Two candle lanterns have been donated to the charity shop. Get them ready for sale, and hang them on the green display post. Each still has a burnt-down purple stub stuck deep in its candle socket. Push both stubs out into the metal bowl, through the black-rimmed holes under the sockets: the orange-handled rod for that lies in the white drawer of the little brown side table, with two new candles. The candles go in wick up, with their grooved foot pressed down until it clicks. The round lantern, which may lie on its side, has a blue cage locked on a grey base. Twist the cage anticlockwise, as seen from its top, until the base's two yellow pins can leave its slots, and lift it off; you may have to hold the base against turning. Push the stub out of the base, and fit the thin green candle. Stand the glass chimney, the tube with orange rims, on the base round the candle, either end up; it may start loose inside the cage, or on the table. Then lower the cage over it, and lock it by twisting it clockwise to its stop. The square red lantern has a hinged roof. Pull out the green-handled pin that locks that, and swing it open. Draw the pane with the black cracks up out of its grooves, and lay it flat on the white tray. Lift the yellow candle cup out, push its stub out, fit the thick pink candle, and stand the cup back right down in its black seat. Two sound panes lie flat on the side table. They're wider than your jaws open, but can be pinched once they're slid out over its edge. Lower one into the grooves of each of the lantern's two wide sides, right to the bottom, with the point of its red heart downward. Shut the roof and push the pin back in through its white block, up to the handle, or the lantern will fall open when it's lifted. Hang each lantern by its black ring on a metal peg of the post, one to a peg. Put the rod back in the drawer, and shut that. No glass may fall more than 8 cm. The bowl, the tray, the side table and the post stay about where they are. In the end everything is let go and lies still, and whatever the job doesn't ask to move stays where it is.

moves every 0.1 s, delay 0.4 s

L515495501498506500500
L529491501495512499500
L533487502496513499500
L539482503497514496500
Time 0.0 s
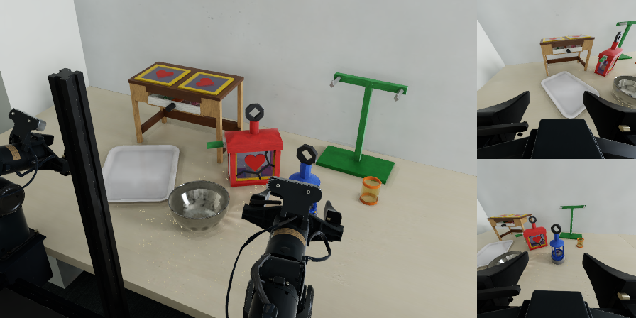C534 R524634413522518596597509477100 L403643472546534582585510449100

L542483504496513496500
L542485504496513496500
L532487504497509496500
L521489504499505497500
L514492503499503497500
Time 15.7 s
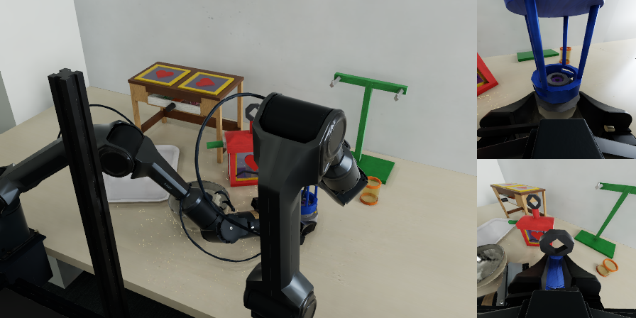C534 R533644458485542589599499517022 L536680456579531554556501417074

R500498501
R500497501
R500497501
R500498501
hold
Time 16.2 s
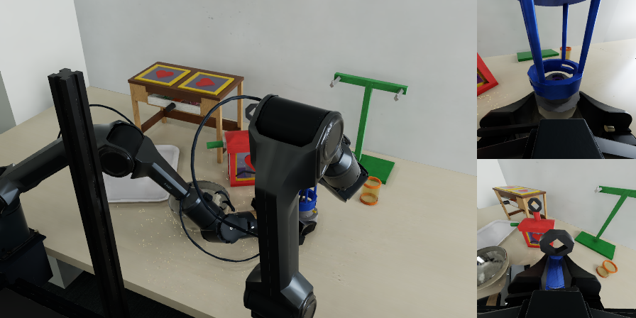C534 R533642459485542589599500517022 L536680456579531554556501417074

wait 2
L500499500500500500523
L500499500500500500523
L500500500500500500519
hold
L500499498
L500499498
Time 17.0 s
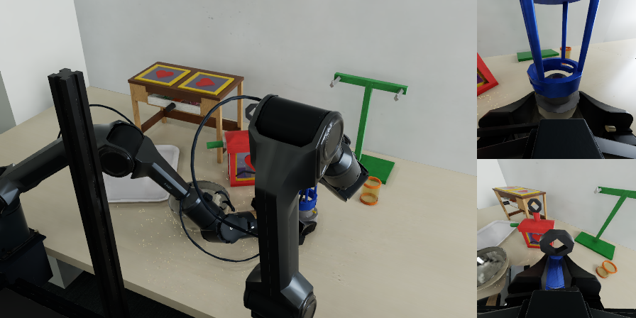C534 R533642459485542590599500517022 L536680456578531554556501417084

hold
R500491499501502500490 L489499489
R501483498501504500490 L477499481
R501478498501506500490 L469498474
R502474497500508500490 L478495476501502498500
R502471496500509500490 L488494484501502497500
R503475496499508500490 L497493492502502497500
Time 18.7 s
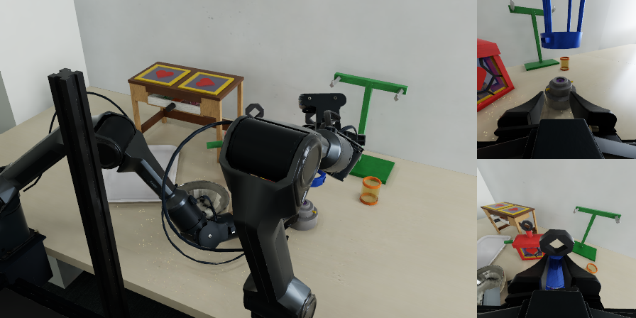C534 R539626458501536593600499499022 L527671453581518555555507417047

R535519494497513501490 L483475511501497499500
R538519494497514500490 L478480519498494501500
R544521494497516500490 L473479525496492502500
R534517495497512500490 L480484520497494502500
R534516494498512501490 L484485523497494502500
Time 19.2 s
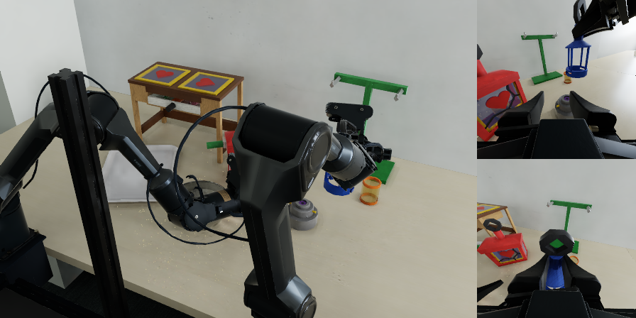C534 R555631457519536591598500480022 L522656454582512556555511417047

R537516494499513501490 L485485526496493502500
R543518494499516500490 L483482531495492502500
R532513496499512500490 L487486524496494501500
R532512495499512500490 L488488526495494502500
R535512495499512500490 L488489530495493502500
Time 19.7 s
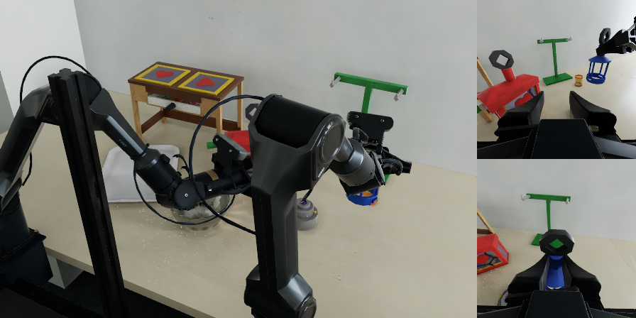C534 R568637455534538586593500463022 L513649463576515563562509422047

R542516493499515500490 L487488535494492502500
R531513495499511500490 L491490526495494501500
R531512494500511500490 L493491528495494500500
R531511495500511499490 L494493530495494500500
R533511495500512499490 L495493531494494500500
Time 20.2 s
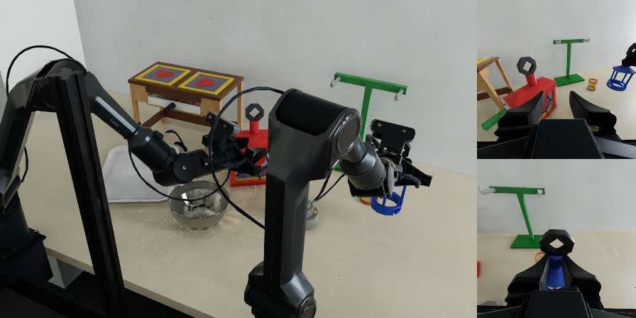C534 R583642453549539578585500447022 L508643475569520570570506429047

R530511495500511499490 L494493529495495500500
R523512496500509499490 L497494517497497500500
R517512497500506499490 L501495506
R513512498499504499490 L503495501
R508511499 L504495498
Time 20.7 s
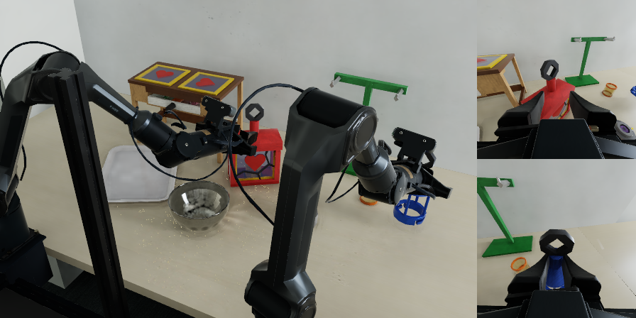C534 R597647451562539568574500433022 L503642489560527575578502437047

R504510499 L504495498
R502510500 L504496498
R501510500 L503496499
R500512500 L502497499
R500511499 L501498499
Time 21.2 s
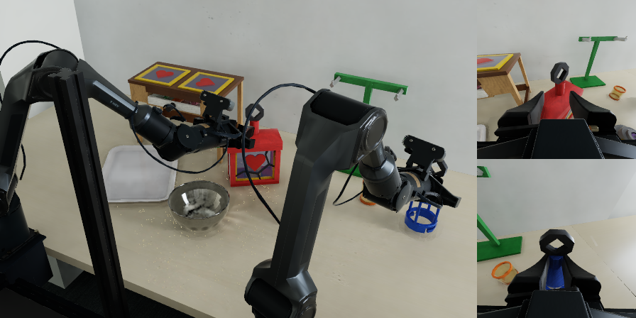C534 R602651450566539564570499428022 L502641492558528576579502439047

R499509499
R499506499
R498505498
R498505498
R498506498
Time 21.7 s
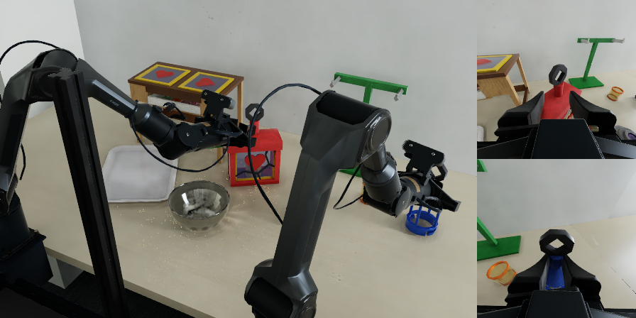C534 R602654451566538564570499428022 L503641492559528576579501438047

R498505499
R499504499
hold
hold
R499501500500500501526
R499501500500500501526
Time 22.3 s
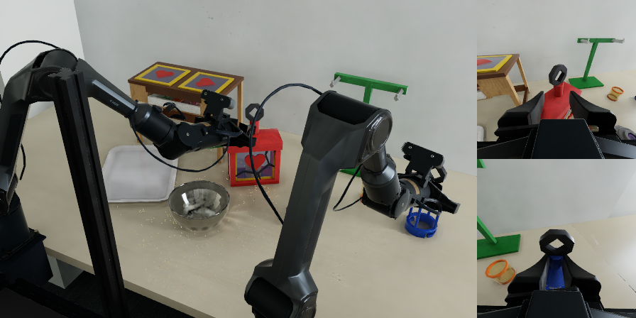C534 R602655450567538564570499428022 L503641492559528576579501438047

R499501500500500501522
hold
hold
hold
hold
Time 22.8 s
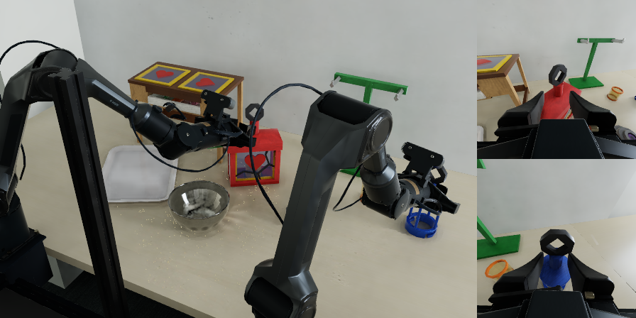C534 R602655450567538564570499428045 L503641492559528576579501438047

R489496490 L506502505
R479491481 L512504510
R472487475499499499500 L515507514
R466491481499496499540 L516513519
R461497489498492499540 L516515524
R471499497499492499537 L512512519
R469503502498490499518 L506509511
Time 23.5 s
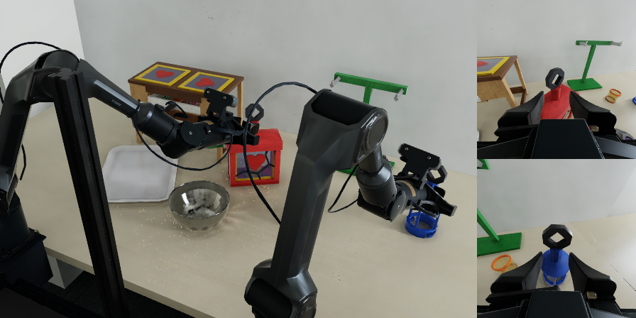C534 R598654446566539564570499428047 L505639492560526576578500438047

R465505503498488500507 L502506505
R458508503498486500500 L500505503
R465506503499488500500 L501505502
R465506503499488500500 L500506502
R462506503498487501500 L500505502
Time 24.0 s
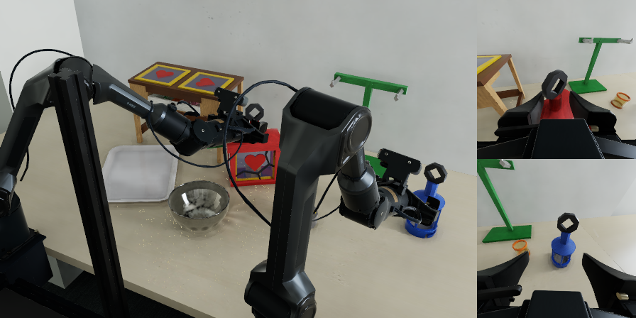C534 R586654442561542568575497434098 L510642498559527576579500438047

R457508502498485501500 L500503501
R465507502498487501500
R465507502499487501500
R462508502498486501500
R456509502498484501500
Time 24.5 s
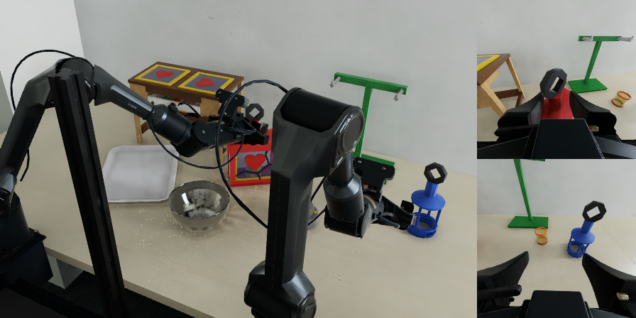C534 R571658442548545575585496448098 L510643498560527575578501438047

R468506502499488501500
R468508503499488501500
R466510504498486502500
R462513505497485502500
R471512503497488502500
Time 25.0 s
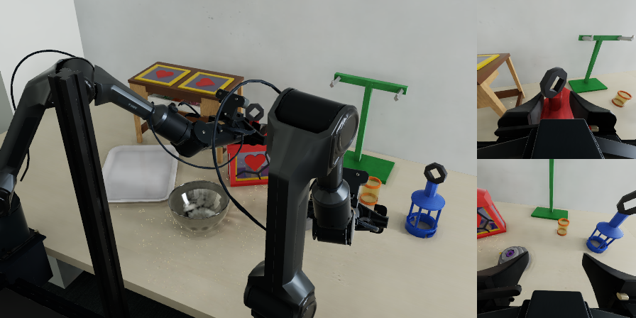C534 R556662442532550581593497464098 L510644499559528575578501438047

R476513504498490502500
R480513505498491502500
R480513506498492502500
R482511505498492501500
R486508505499493500500
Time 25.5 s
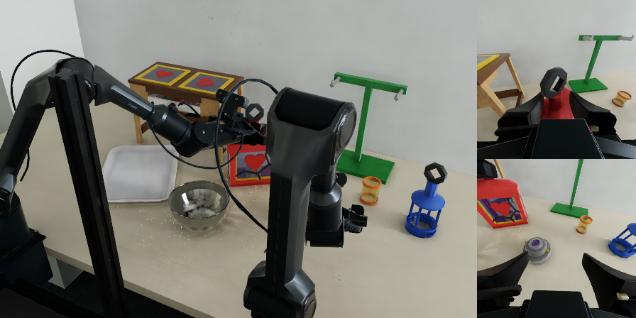C534 R544666443518552583598498480098 L510644499559528575578501438047

R489507505499494500500
R490506505500495500500
R490505506500495500500
R491504506500495499500
R492504505500495499500
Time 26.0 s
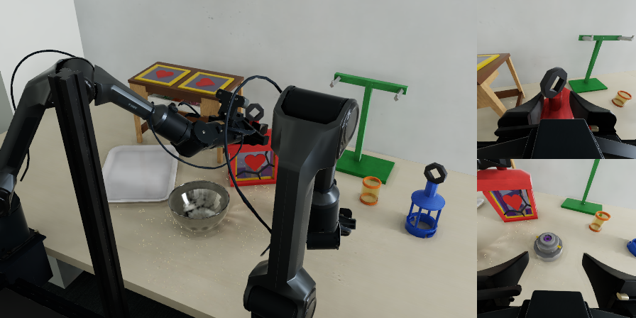C534 R538670444510555583599500488098 L510644499559528575578501438047

R495502504500496499500
R497501504501497499500
R498500504
R498500503
R498500503
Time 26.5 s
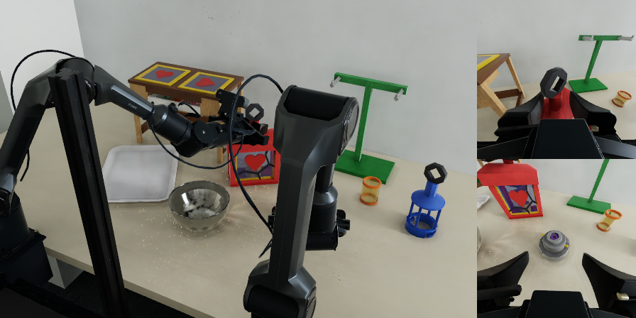C534 R534672445505556583600501493098 L510644499559528575578501438047

R498500502
R499500502
hold
hold
hold
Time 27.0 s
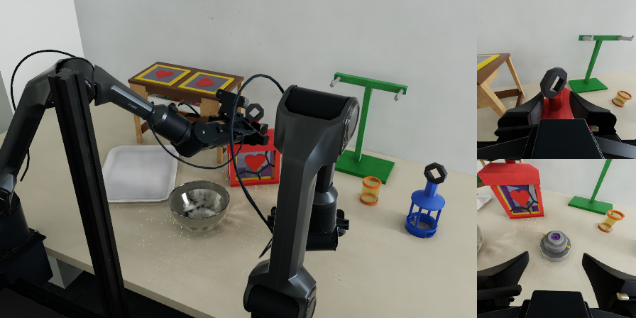C534 R534672446504555583600501494098 L510644499559528575578501438047

hold
L499501501
L498501502
L498501502
L498501501
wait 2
L499502500
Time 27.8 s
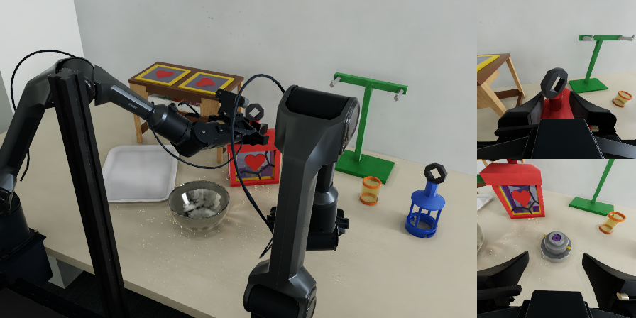C534 R534672446504555583600500495098 L510643499559527576578501438046

L499502500
L499502500
L499502500
hold
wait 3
L500500499500500500460
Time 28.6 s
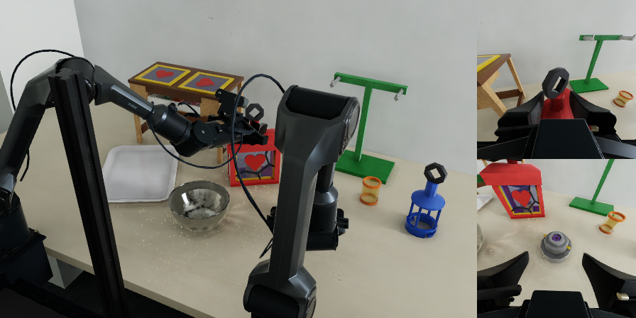C534 R534672446504555583600500495098 L510644499559527576578501438046

L500500500500500500460
L500500500500500500467
L500499500500500500478
L500499500500500500478
L500499500500500500478
L500494499500496499490
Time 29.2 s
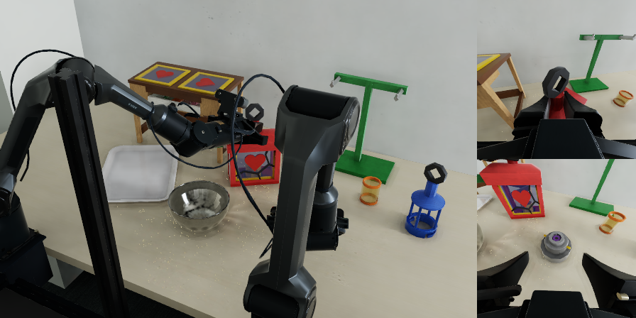C534 R534672446504555583600500495098 L510644499559528576578501438022

L500489498500492499490
L498489500500486499490
L498491501501483499490
L497494502501485498490
L497497503502489498490
L497498503502492498490
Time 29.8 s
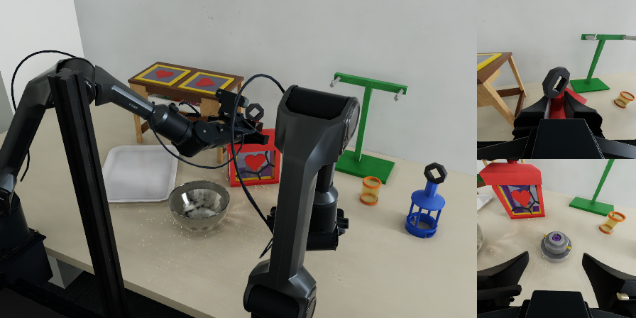C534 R534672446504555583600500495098 L510644499555529578582501442022

L497498503502495499490
L498497503502496499490
L498497503501497499490
L498497503501497499490
L499497502
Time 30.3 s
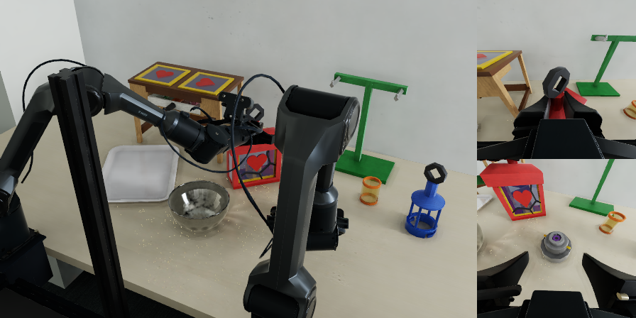C534 R534672446504555583600500495098 L509644499545528585588500453022

L499497502
L499497502
L499498501
L500498501
L500498501
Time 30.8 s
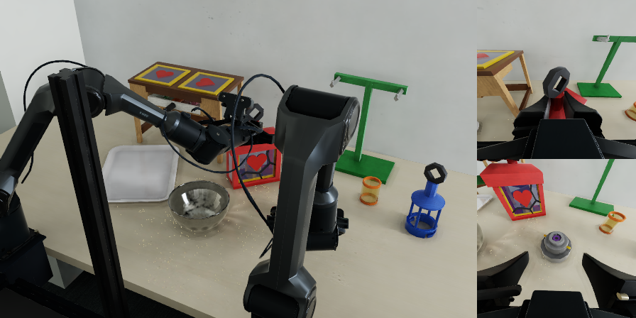C534 R534672446504555583600500495098 L509644499544528585589500454022

L500498501
hold
hold
hold
hold
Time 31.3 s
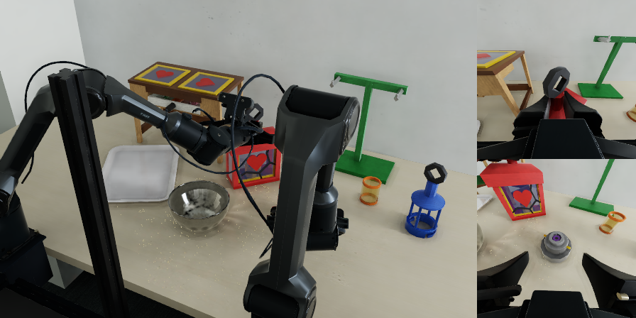C534 R534672446504555583600500495098 L509644499543527586589500455022

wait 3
L500499500500500500514
L500499500500500500514
L500499500500500500512
L500502499
L500502498
L500503498
L500502499
L494503486
L487503472
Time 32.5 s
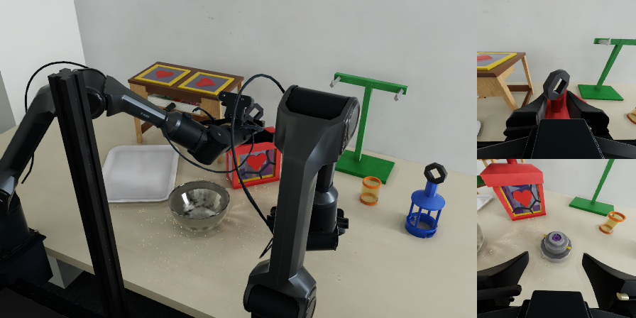C534 R534672446504555583600500495098 L509643500542526587590500456034

L482503462
L481502457499501499500
L479502458
L478502461
L482502477499505498500
L485502491500511498500
L490501507500517497500
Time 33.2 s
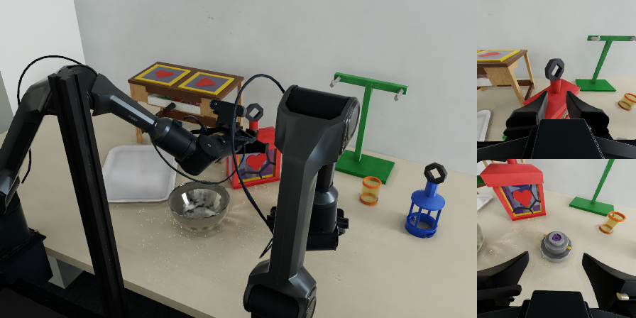C534 R534672446504555583600500495098 L504643488544527586589501454034

L495501515499521497500
L495501517498523499500
L494502516497524500500
L490503512496524502500
L487504509495524504500
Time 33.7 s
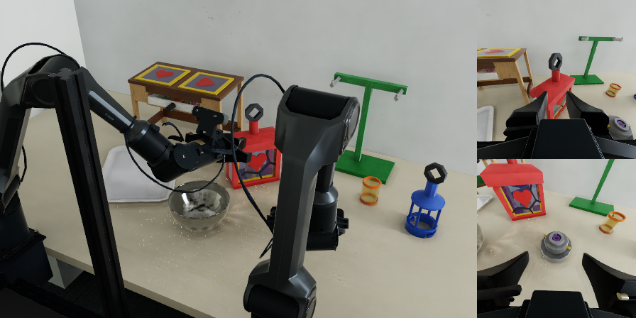C534 R534672446504555583600500495098 L498643482555526579582500443034

L483505505495523506500
L479505502495522508500
L474509497495519511500
L473511494495516512500
L477511494496512511500
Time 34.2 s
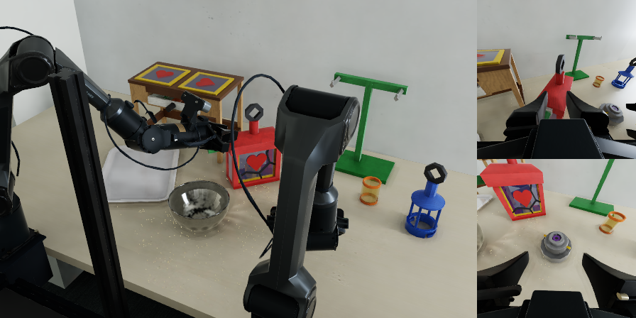C534 R534672446504555583600500495098 L494643489577529557560497420034

L481512494497508509500
L483512494498505507500
L485511495498504506500
L487510496498503506500
L489508497497502505500
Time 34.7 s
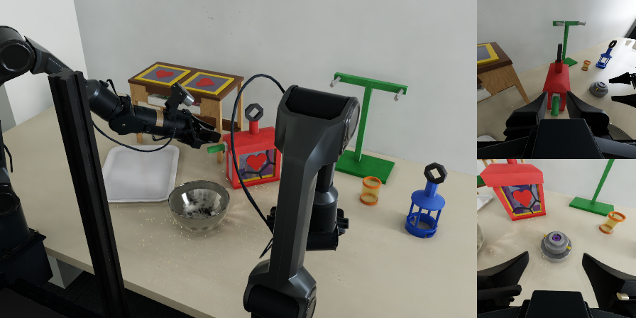C534 R534672446504555583600500495098 L485645489584541536540499408034

L489508497498502505500
L489508498498501504500
L489508498498501504500
L492507499498501503500
L494505500498500502500
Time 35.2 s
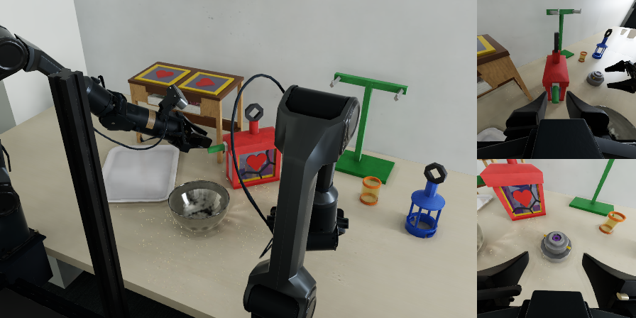C534 R534672446504555583600500495098 L480647487583548530533501406034

L496504500
L497503500
L497503500
L497503500
L498502500
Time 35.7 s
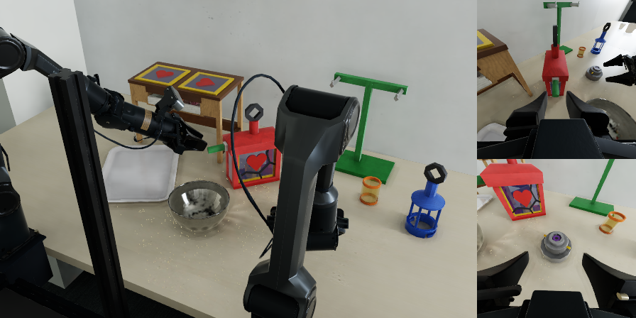C534 R534672446504555583600500495098 L477649486582551527531501405034

hold
hold
hold
L508505503
L514508505499500500500
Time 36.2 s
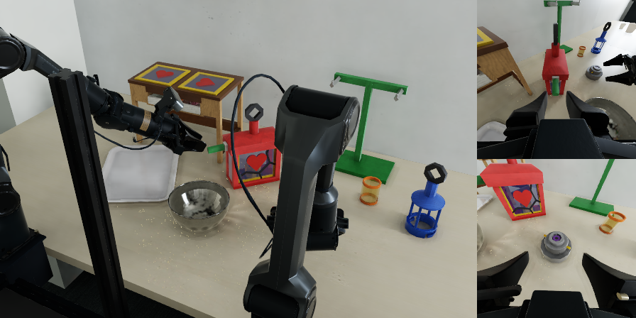C534 R534672446504555583600500495098 L477649486581551527531500405034

L518510506
L515507504
L514505503500502499500
L513504503
L514504503
L514503502
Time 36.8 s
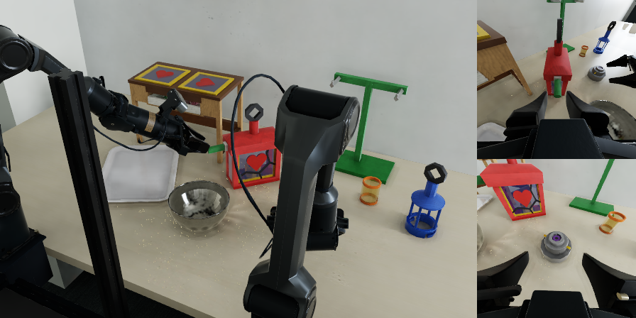C534 R534672446504555583600500495098 L479652488581552527533499406034

L514503501500502498500
L514502501500502498500
L514502500500502497500
L512500499500502497500
L510499499
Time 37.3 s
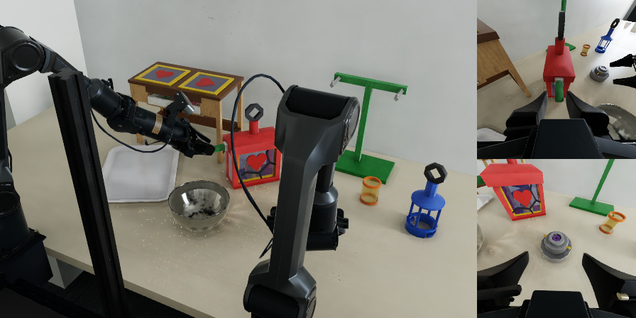C534 R534672446504555583600500495098 L482654490580553527533498406034

L508497499
L507497499
L507497498
L507497498
L506498498
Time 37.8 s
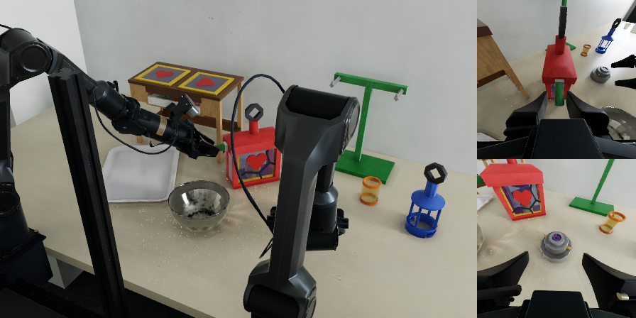C534 R534672446504555583600500495098 L484656490581553526533497406034

L504499499
hold
hold
hold
hold
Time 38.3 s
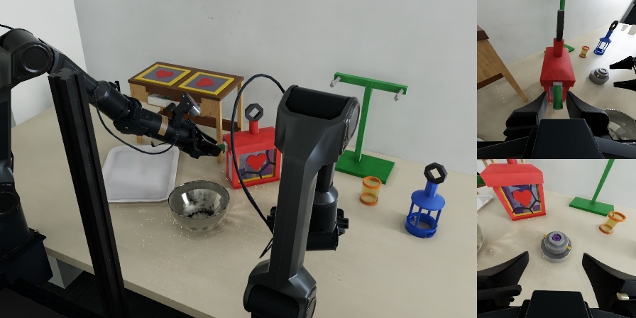C534 R534672446504555583600500495098 L486655490582551525531497405034

L500500500500500500465
L500500500500500500465
L499500500500500500479
L499500500500500500485
L500500500500500500485
L500500500500500500485
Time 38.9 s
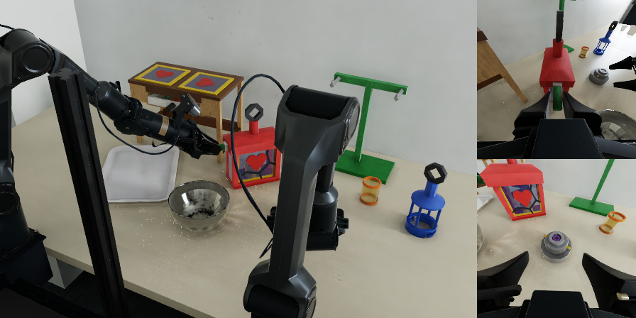C534 R534672446504555583600500495098 L486655490582551525531497405018

L494500498
L488500497
L483501495
L481501494
L481501495
L483500496
L485500497
L490499498
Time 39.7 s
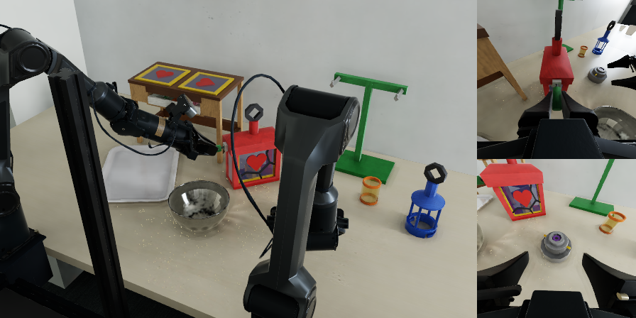C534 R534672446504555583600500495098 L483655488583551524530497405015

L491499498
L490499498
L488499498
L488499498
L491499498
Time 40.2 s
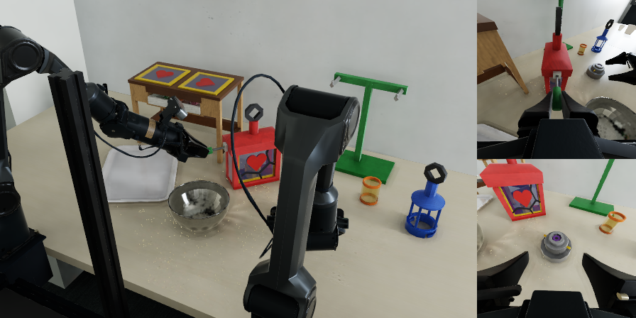C534 R534672446504555583600500495098 L479656487582551524531496405015

L494499498
L496499498
L497499499
L497499499
L497499499
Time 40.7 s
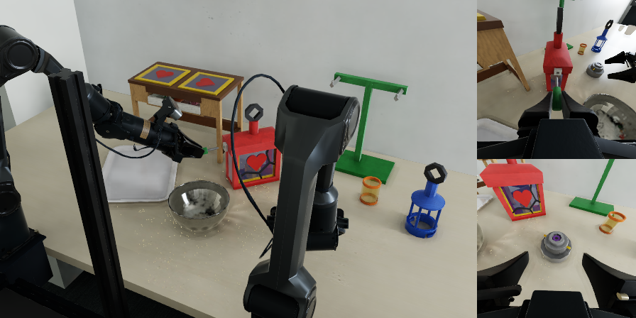C534 R534672446504555583600500495098 L476656487582551525531496405015

L497499499
hold
hold
hold
hold
L497512509500501502490
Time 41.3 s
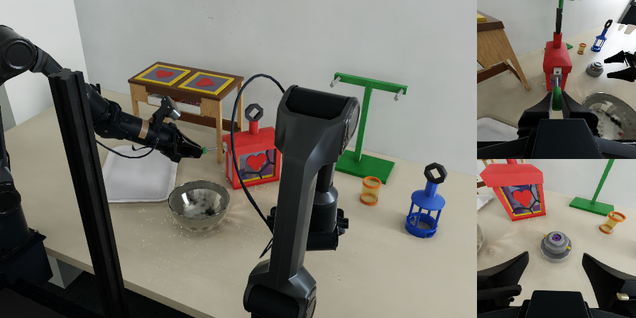C534 R534672446504555583600500495099 L475655486582551525531497405015

L494523518500504503490
L493530523501505504490
L499532527501507504490
L505531530501507503490
L508529531501507502490
L506521522500505502490
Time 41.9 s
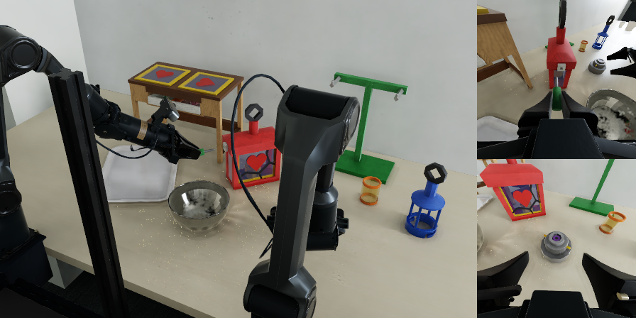C534 R534672446504555583600500495099 L473659489582552523529498404015

L506519517500504501490
L506518514500504501490
L506518513500503501490
L505516512
L504512509500502500490
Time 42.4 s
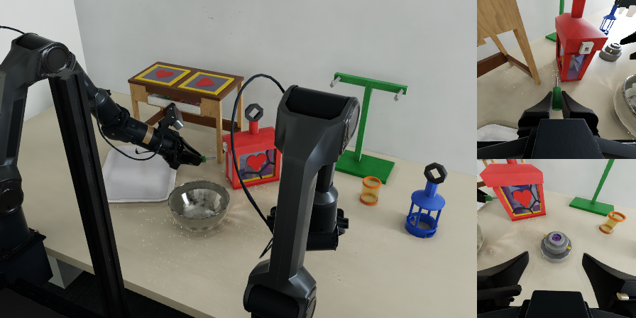C534 R534672446504555583600500495099 L474670500581556517520500402015

L503511506
L502511504
L502511503
L502511503
L503510504
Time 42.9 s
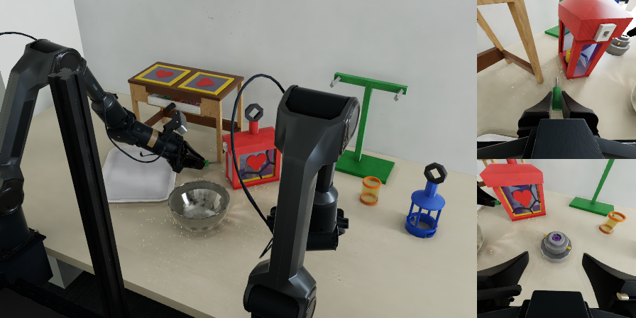C534 R534672446504555583600500495099 L475676504581557514516501401015

L503508504
L502505504
L502503504
L502502504
L502501504
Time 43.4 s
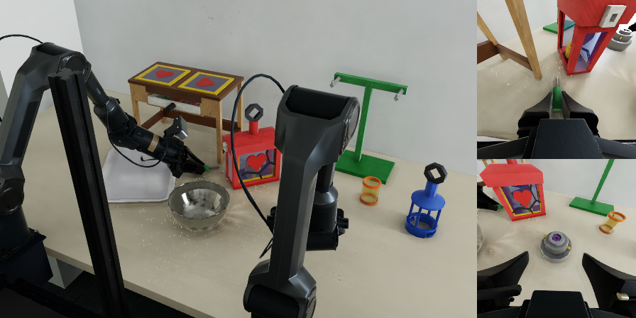C534 R534672446504555583600500495099 L475680504581557512515500401015

L502501504
L502501504
L502501503
L501501502
hold
hold
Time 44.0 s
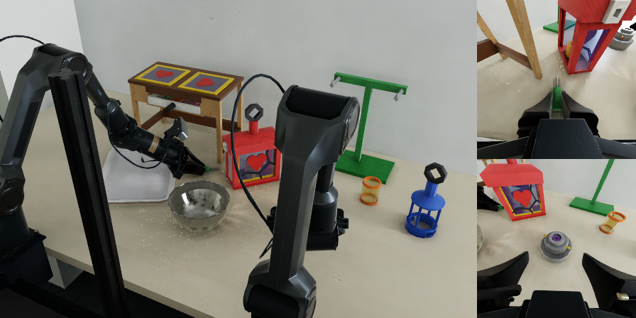C534 R534672446504555583600500495099 L475681504581557513515501401015

hold
hold
L500500499500500500519
L500500499500500500519
L500500499500500500516
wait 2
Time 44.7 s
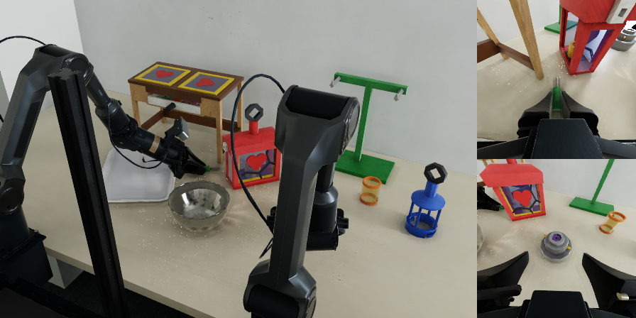C534 R534672446504555583600500495099 L476681505582556513516501401016

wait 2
L498485498
L497469497499499499500
L501463489500497495473
L506466482501494493473
L512471473502492489484
